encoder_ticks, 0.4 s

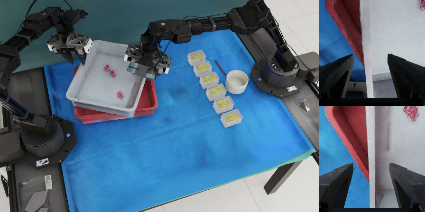R joints -4 34 -38 -5 84 -62, 58 74 185, 10 16 -98, 52 83 19, 43. L joints 56 -14 29 -10 75 2, 208 287 173, -9 -14 -99, -53 -83 17, 41. Camera -646 269 1039, 54 -19 -82, -32 -95 1
2000,2434,1618,1989,3006,1345,43,2689,1887,2381,1929,2899,2066,41

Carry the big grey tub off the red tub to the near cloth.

1990,2473,1667,1991,2925,1344,32,2678,1918,2448,1923,2799,2067,32
